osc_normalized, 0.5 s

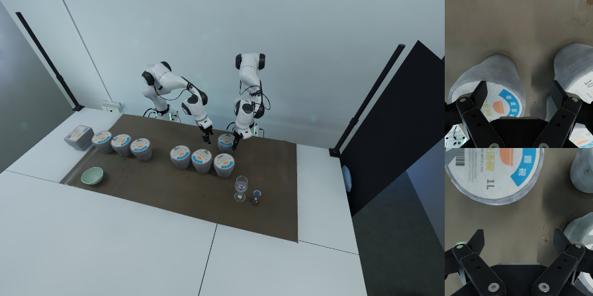R 411 199 158, -5 29 -96, 100 7 -3, 88. L 428 377 153, -2 -19 -98, 100 -4 -1, 88. Camera 1379 522 1171, -66 -16 -74, -24 97 0

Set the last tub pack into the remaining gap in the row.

[-0.155, 0.081, -0.030, 0.015, -0.003, -0.002, -1.00, -0.158, 0.107, -0.029, -0.064, -0.005, 0.032, -1.00]
